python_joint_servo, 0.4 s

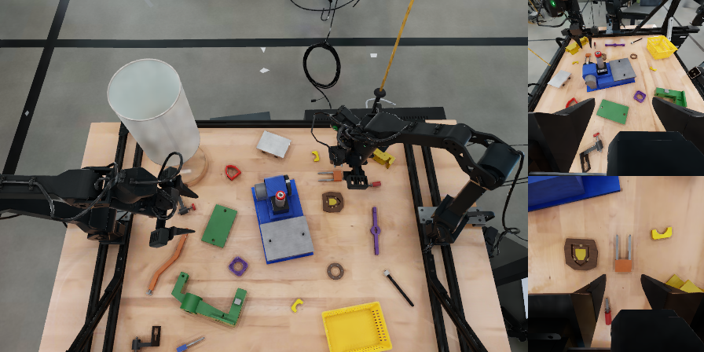R joints -39 98 57 -42 -7 -41, 184 -209 57, -2 18 -98, 100 4 -1, 49. L joints 1 45 40 -36 1 3, -3 199 213, -1 -76 -65, -100 2 -2, 80. Camera -271 15 1049, 40 1 -92, 1 -100 -1
right.servo_j([-0.682, 1.703, 0.996, -0.725, -0.128, -0.719])
right.gripper.move(0.049)
left.servo_j([0.026, 0.784, 0.691, -0.622, 0.009, 0.047])
left.gripper.move(0.080)

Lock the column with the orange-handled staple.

right.servo_j([-0.697, 1.703, 0.987, -0.717, -0.129, -0.729])
